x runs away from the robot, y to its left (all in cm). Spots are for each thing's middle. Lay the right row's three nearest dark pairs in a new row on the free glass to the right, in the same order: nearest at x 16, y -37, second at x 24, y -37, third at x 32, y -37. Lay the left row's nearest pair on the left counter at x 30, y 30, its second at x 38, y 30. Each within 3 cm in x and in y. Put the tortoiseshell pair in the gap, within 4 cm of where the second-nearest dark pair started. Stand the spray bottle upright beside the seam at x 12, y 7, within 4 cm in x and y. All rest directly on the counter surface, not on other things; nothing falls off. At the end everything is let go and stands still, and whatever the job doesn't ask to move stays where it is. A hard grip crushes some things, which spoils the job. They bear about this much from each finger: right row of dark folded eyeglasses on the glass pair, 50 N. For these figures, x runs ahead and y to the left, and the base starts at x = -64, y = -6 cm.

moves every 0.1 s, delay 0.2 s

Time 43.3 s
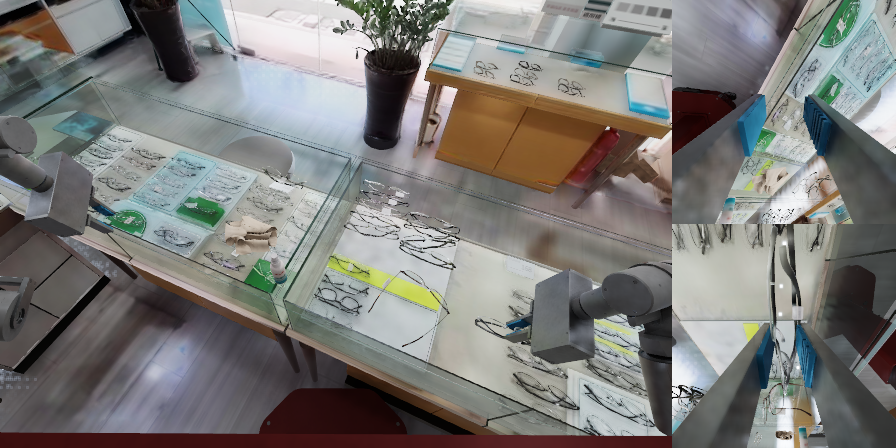C554 R595674306480598509460500408020e609628243 L369656365506597522483480596035e378596288 E500555

hold
R500500500500500500516
R500499500500500500516
R500499501500500500505
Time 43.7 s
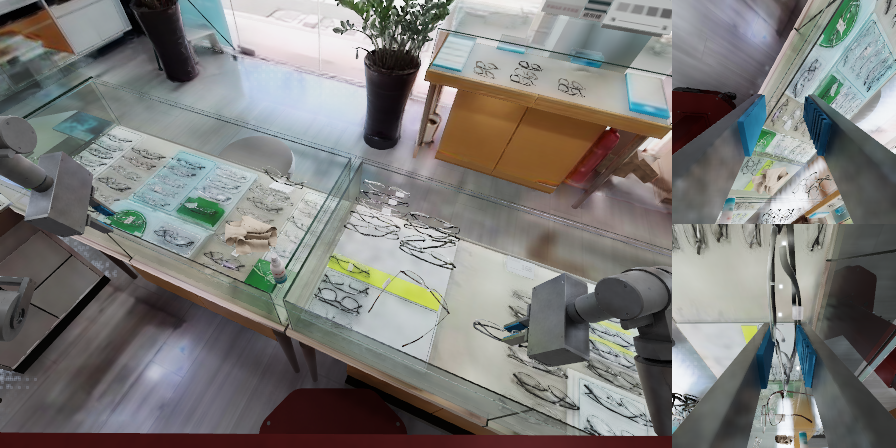C554 R595675306480598509460500408030e609628242 L369656365506597522483480596035e378596288 E500555

hold
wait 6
R501489501
R502478502
R496467512
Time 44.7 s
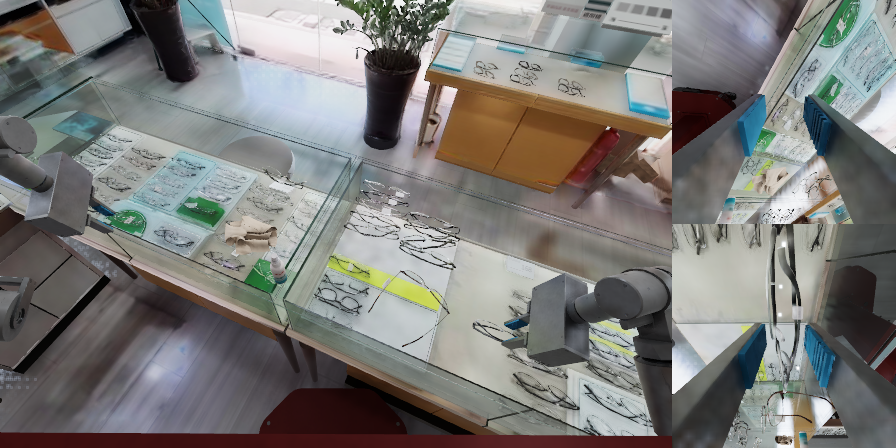C554 R595674305481598507460499408035e609627245 L369656365506597522483480596035e378596288 E500555

R491460521
R479475535501501500500
R468491547501502500500
R464495550500502500500
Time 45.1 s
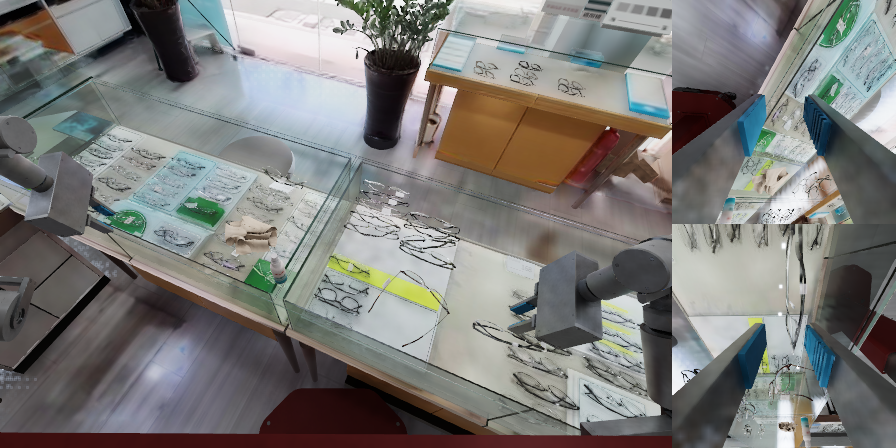C554 R591661315481598508459499409035e606624258 L369656365506597522483480596035e378596288 E500555

R464495549500503500500
R464495549501503500500
R464496549501503500500
R466496546e474474533
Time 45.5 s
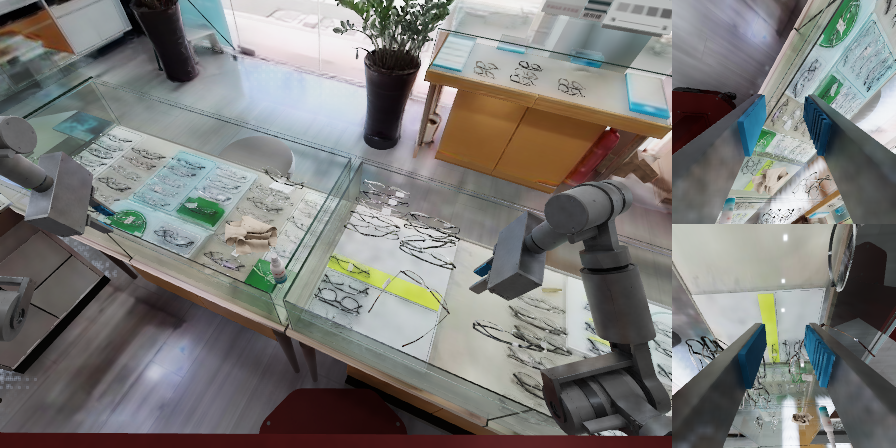C554 R575660336481598509455499411035e596617274 L369656365506597522483480596035e378596288 E500555

R467497544500501500500
R478504529
R490510514
R496508505
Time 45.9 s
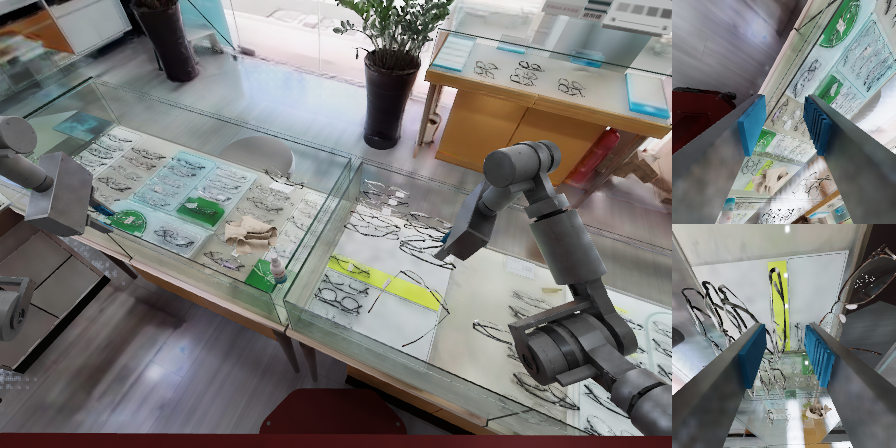C554 R561660354481598510453500412035e588608286 L369656365506597522482480596035e378596287 E500555

hold
hold
hold
hold
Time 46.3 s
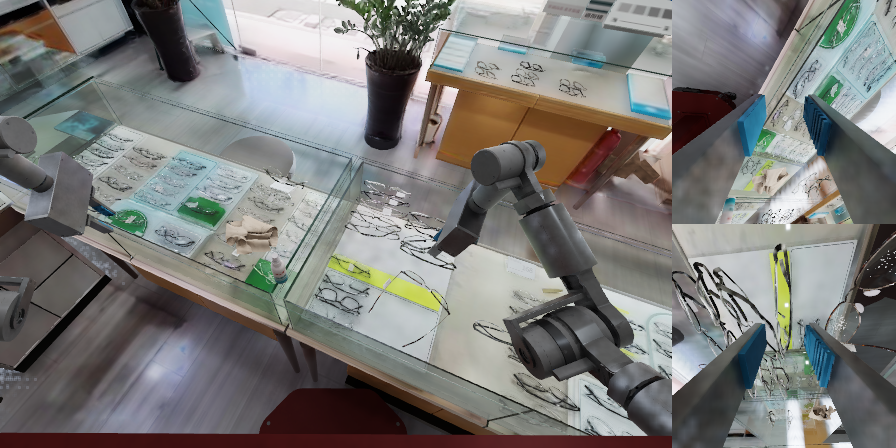C554 R561663354481598509453499412035e586607287 L369656365506597522483480596035e378596288 E500555

R500508500
R500517501
R500523501
R500526500
R500519499
R500512500
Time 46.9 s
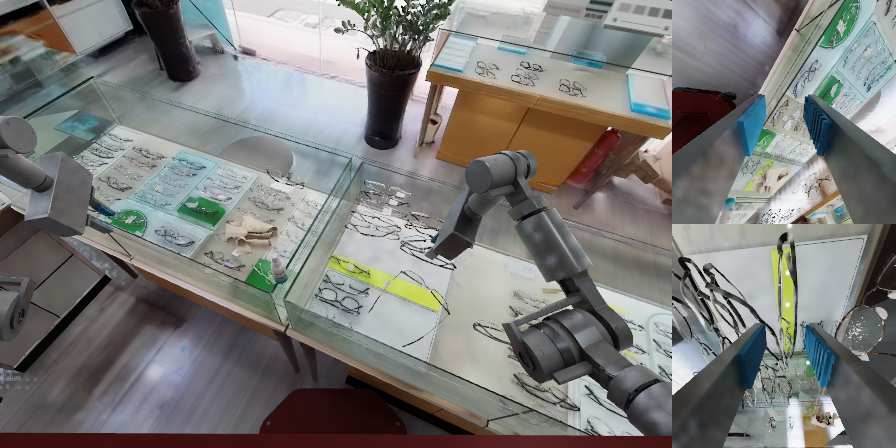C554 R561671355481598510453500412035e586608286 L369656365506597522483480596035e378596288 E500555

R500506500501500500495
R500501500501500500495
R500500500500500500490
R500500500500500500490
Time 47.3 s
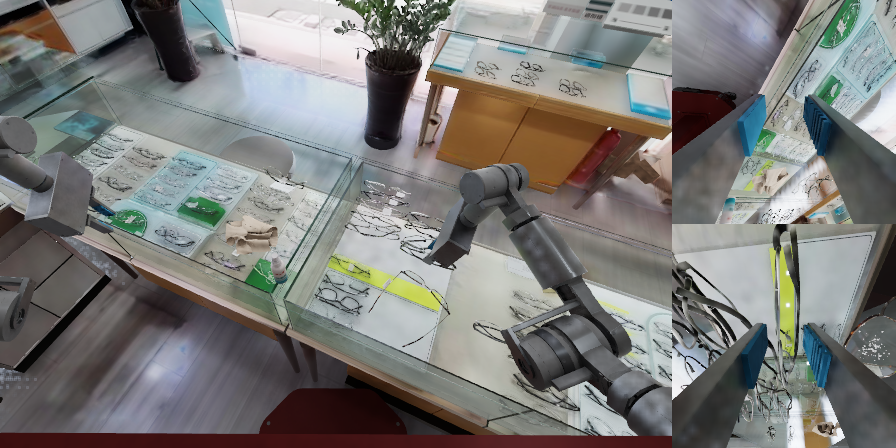C554 R561675355481598510453500412032e586609285 L369656365506597522483480596035e378596288 E500555

R500500500500500500490
R500499500500500500490
R500499500500500500491
R500500500500500500492
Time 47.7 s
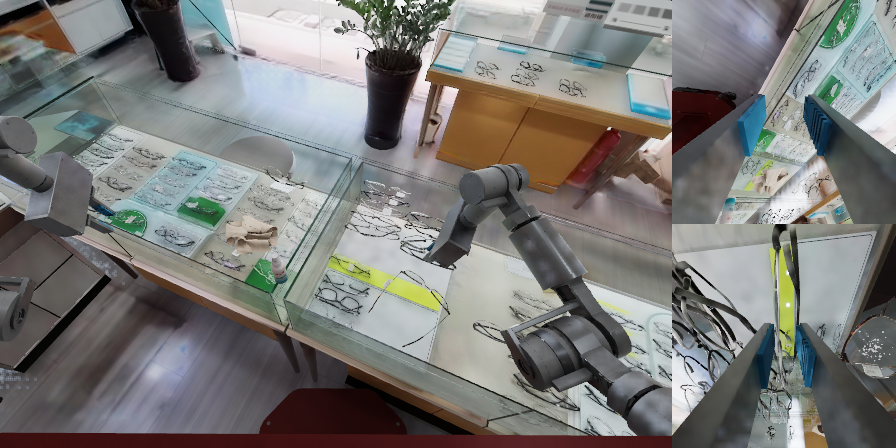C554 R561675355481598510453500412017e586609285 L369656365506597522483480596035e378596288 E500555

R500500500500500500493
R500500500500500500495
R500499500500500500505
hold
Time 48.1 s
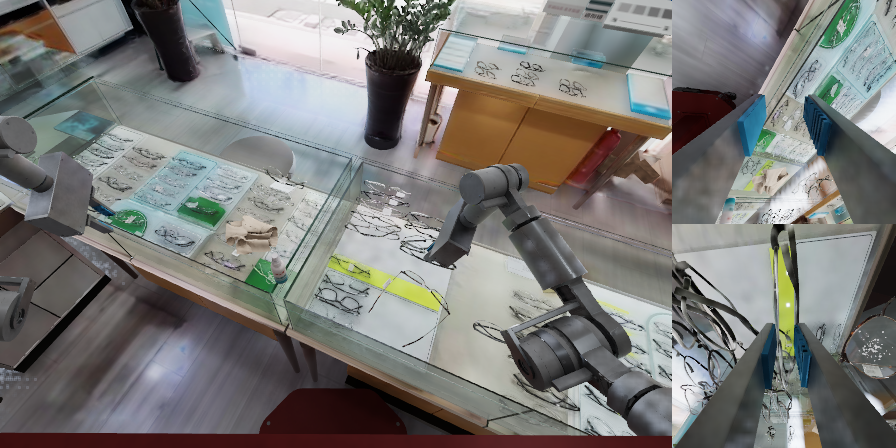C554 R561675355481598510453500412016e586609285 L369656365506597522483480596035e378596288 E500555

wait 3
R499489497
R499478494
R504465487
R510455482
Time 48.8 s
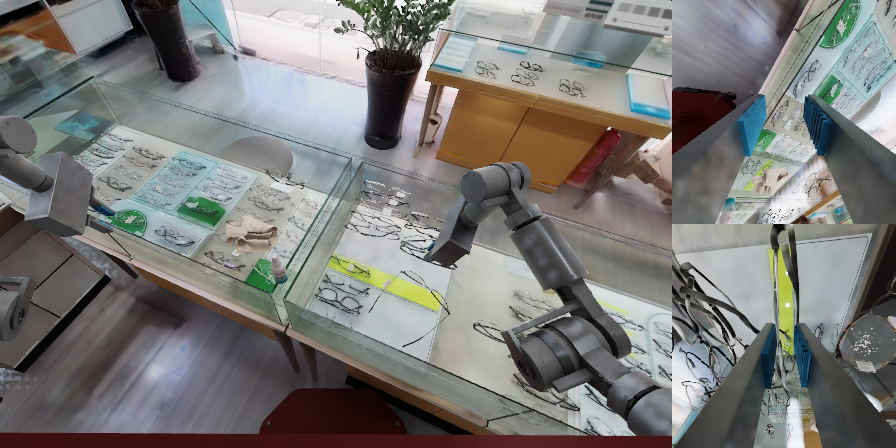C554 R560670354481598510453500412016e587610284 L369656365506597522483480596035e378596288 E500555

R530473475499499499500
R547493468499498499500
R552499466500498500500
R552500466500497500500
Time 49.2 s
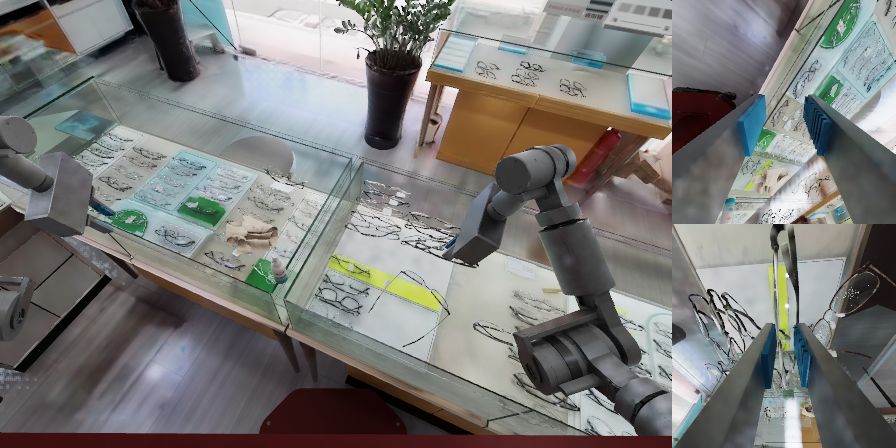C554 R572658343482598510455501411016e593613280 L369656365506597522483480596035e378596288 E500555

R552501466499497500500
R553501466
R544515472500499500500
R535529477500498500500
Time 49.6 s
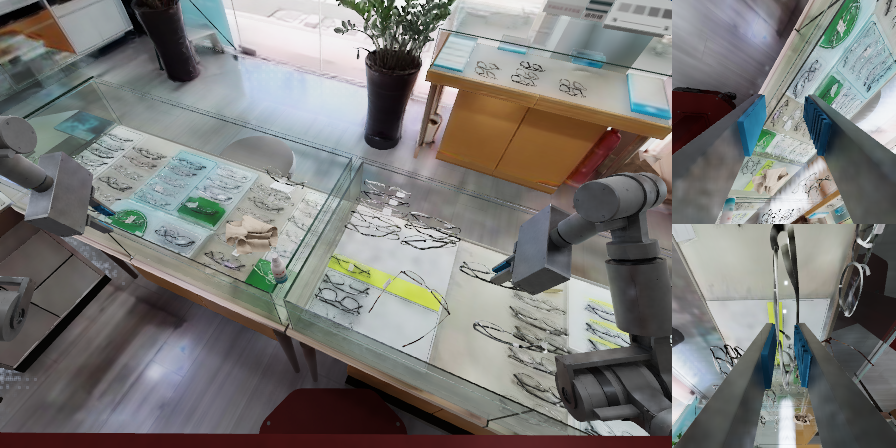C554 R595658329481598509458500409016e606619269 L369656365506597522483480596035e378596288 E500555

R518532487
R505532497
R500522499
R500512499
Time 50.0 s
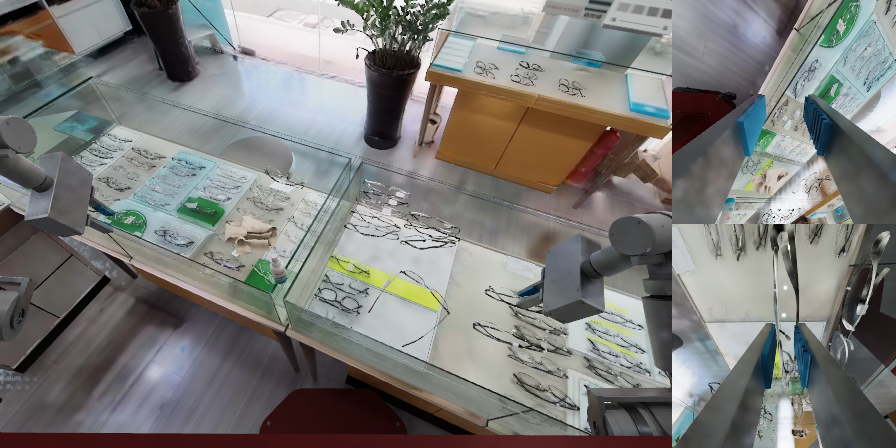C554 R604672323480598509460500408016e613622259 L370656365506597522483480596035e378596288 E500555

R500505500
hold
R500500500500500500520
R500500500500500500520
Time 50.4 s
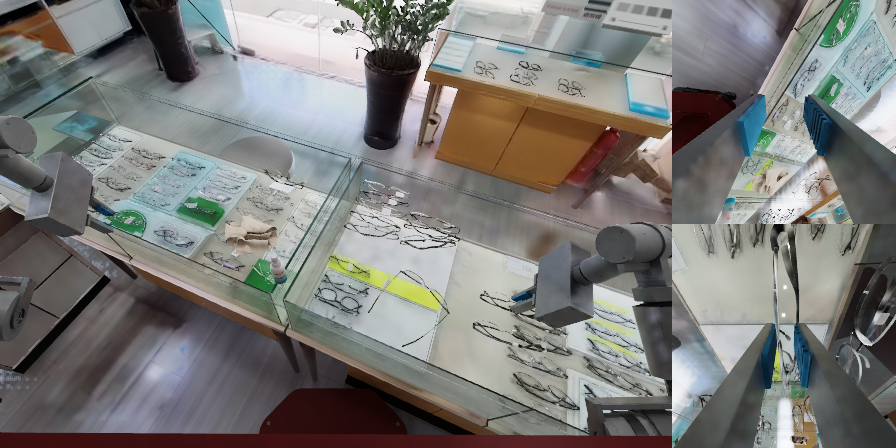C554 R604675323480598509460500408016e613623258 L369656365506597522483480596035e378596288 E500555

R500500500500500500506
hold
hold
hold
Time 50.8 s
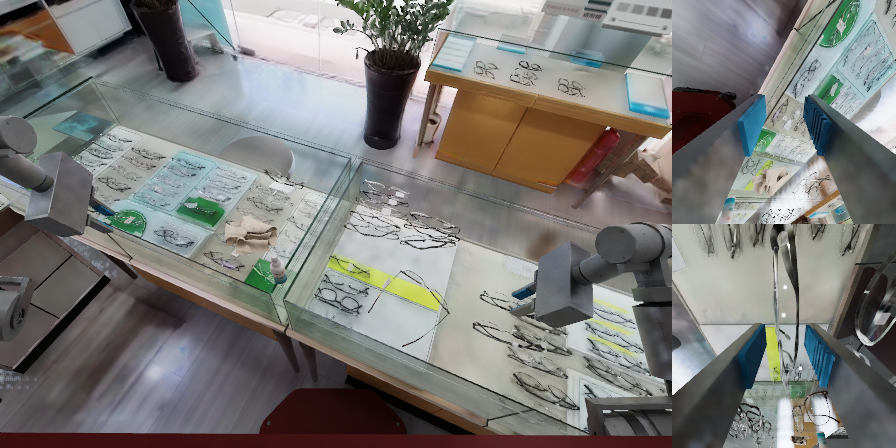C554 R604675323480598509460500408035e612623258 L369656365506597522483480596035e378596288 E500555

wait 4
R500488500
R500477500
R492468508
R482460517501498501500
R468474530505492503500
R458491539507487505500
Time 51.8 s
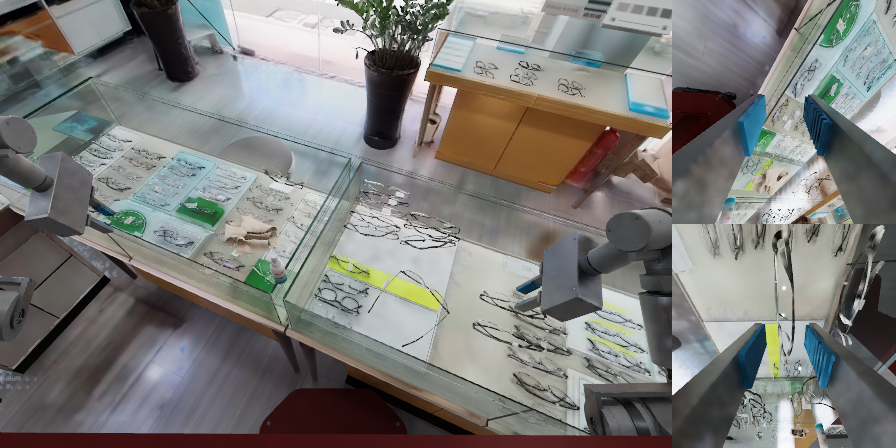C554 R601663325480598508461499408035e611621264 L369656365506597522483480596035e378596288 E500555

R454496541508485506500
R454498540509484507500
R454496541510484507500
R455495541509484507500
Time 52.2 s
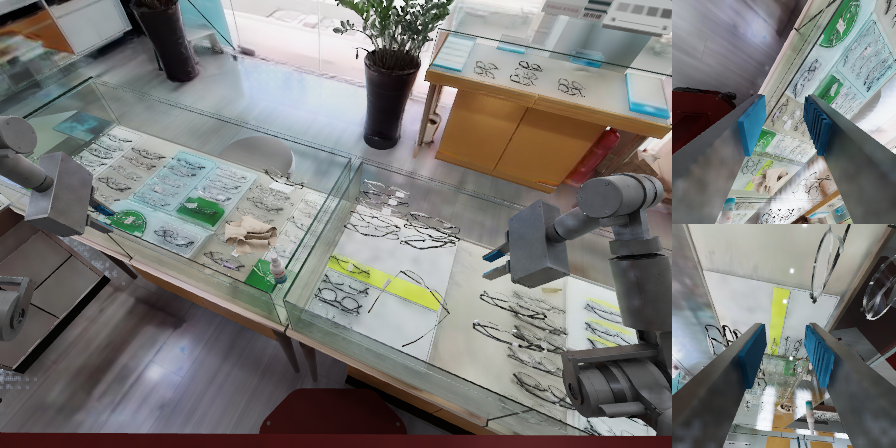C554 R582660343469594514482509402035e605616275 L369656365506597522483480596035e378596288 E500555

R457496539507487505500
R459497538505491504500
R472505525503496502500
R487511514
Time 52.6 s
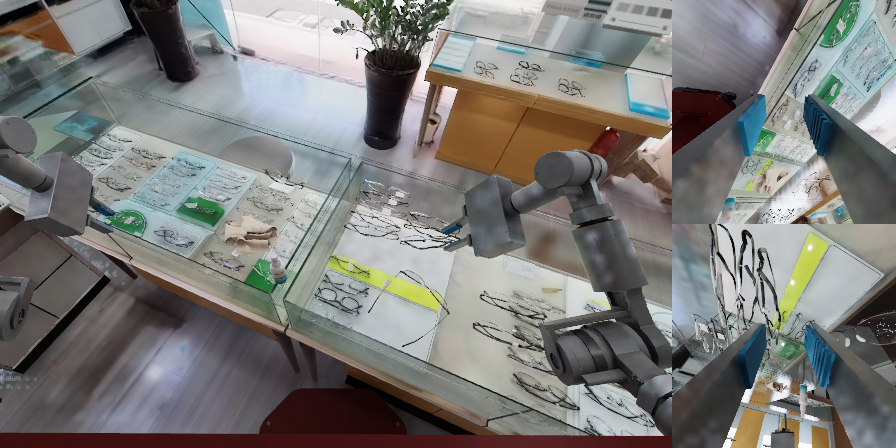C554 R563660360458589517501519402035e598610284 L369656365506597522483480596035e378596287 E500555

R495507506
hold
hold
hold
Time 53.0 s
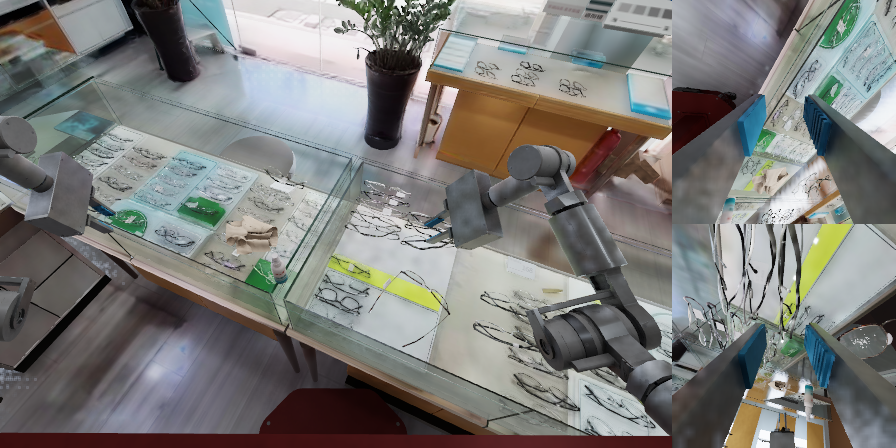C554 R559663363458589518501520402035e595607287 L369656365506597522483480596035e378596288 E500555

R498508501
R497516502500500501500
R498522503
R500525503
R500518502
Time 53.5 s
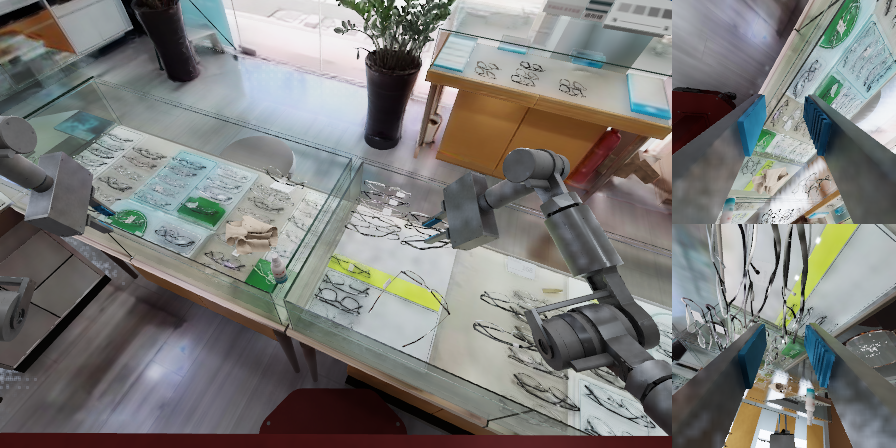C554 R559668365457589518501521402035e594607287 L369656365506597522483480596035e378596288 E500555

R500512502
R500506501500500500495
R500500500500500500495
R499499500500500500490
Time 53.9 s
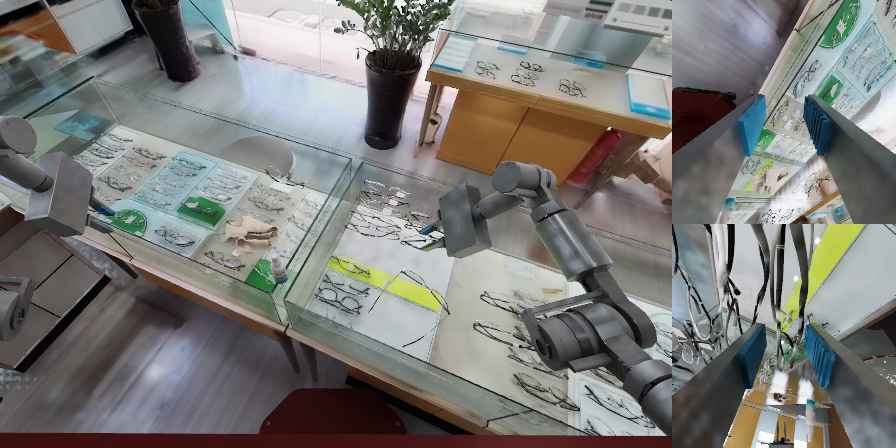C554 R559675365458589518501520402033e594607288 L369656365506597522483480596035e378596288 E500555

R499500500500500500490
R500500500500500500490
R500499500500500500490
R500499500500500500490
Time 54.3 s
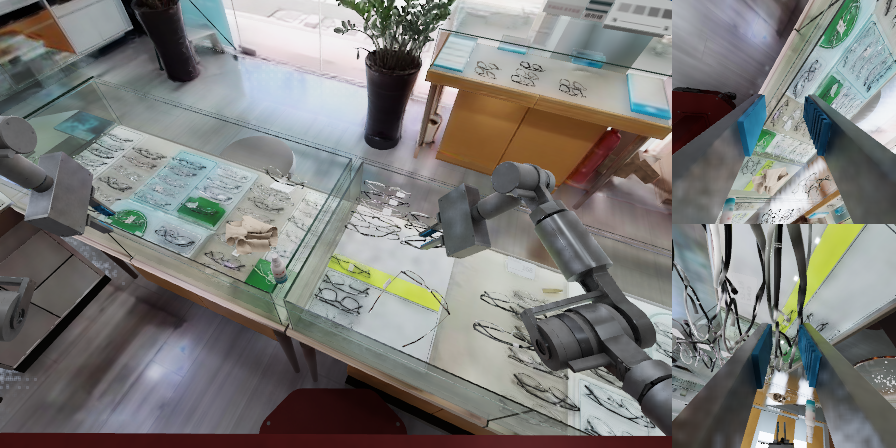C554 R559675365457589518501520402022e594607288 L369656365506597522483480596035e378596288 E500555

R500500500500500500495
R500500500500500500495
R500499500500500500495
R500499500500500500505
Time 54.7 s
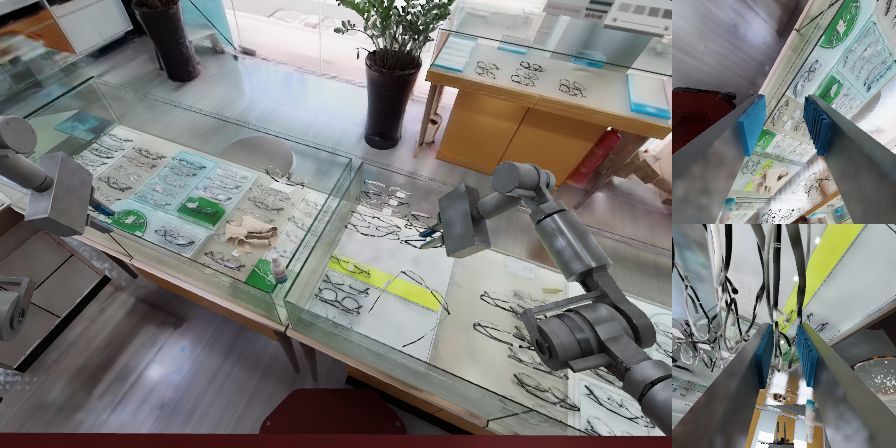C554 R559675365457589518501520402021e594607288 L369656365506597522483480596035e378596288 E500555

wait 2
R500487500
R500475500
R519470492500503500500
R537469483499506500500
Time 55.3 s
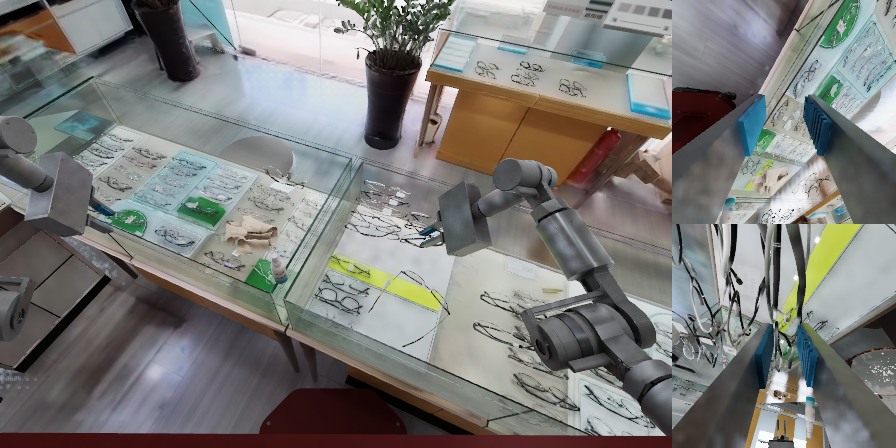C554 R558669365457589518501520402021e596608286 L369656365506597522483480596035e378596288 E500555

R552484477498511500500
R559497473497516501500
R561501471497518501500
R560501472497518500500
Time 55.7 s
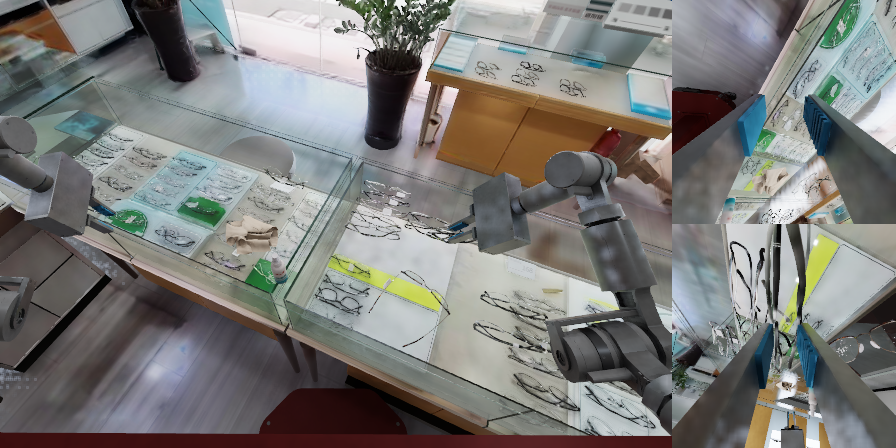C554 R578660357459588523485518403021e605612279 L369656365506597522483480596035e378596288 E500555

R559506472497515500500
R558510473498513500500
R536522483498507500500
R514533493
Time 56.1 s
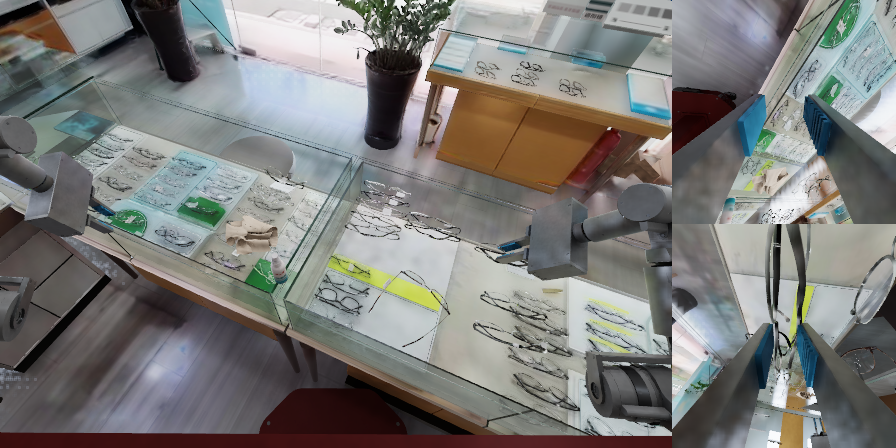C554 R604663345465589529462514409021e615618267 L369656365506597522483480596035e378596288 E500555

R504525497
R501514499
R500506500
hold
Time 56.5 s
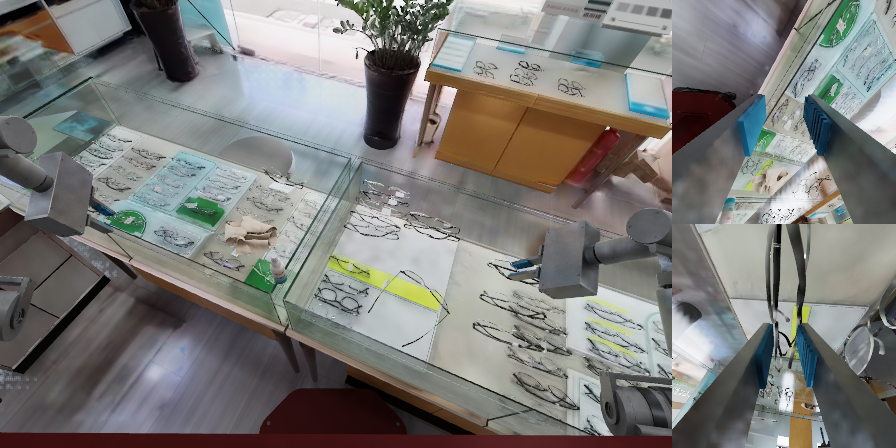C554 R608673343466590528460513409021e617620262 L369656365506597522483480596035e378596288 E500555

R500500500500500500514
R500500500500500500514
R500499500501500500505
hold
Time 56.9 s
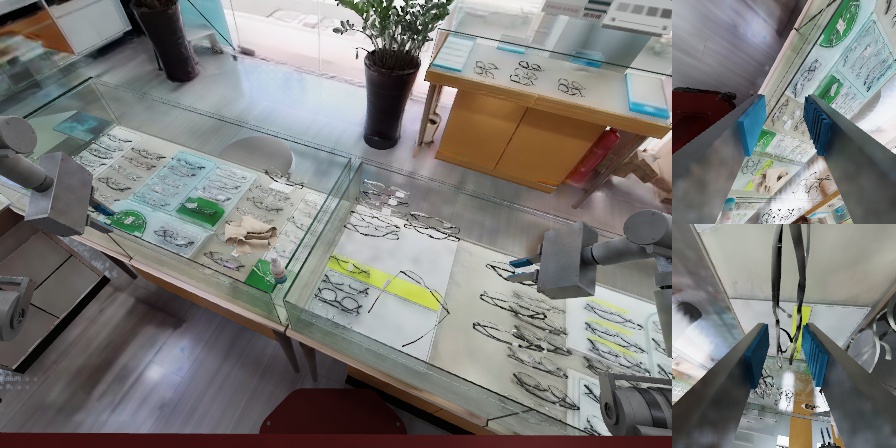C554 R608674343466590528460513409035e617620262 L369656365506597522483480596035e378596288 E500555

hold
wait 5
R500487499
R500475497
R482469494499502498500
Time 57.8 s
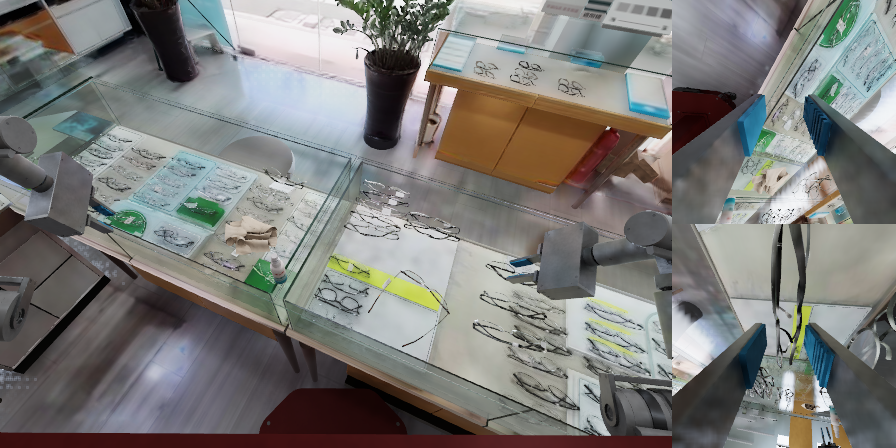C554 R608672342466589528461514409035e616620262 L369656365506597522483480596035e378596288 E500555

R464466491499505497500
R448480490498511494500
R439493491497517490500
R435498490497518488500
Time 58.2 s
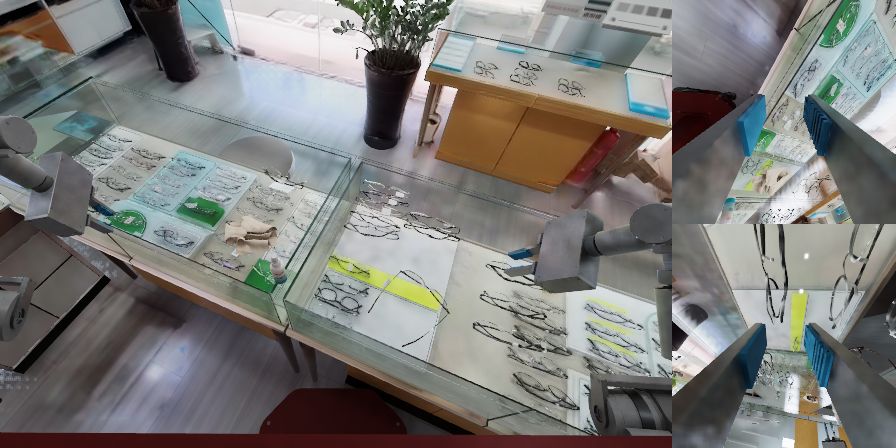C554 R595660340474592530451514414035e608621263 L369656365506597522483480596035e378596288 E500555

R434497490497519488500
R436497490497517490500
R438497491497514492500
R458505495499507496500
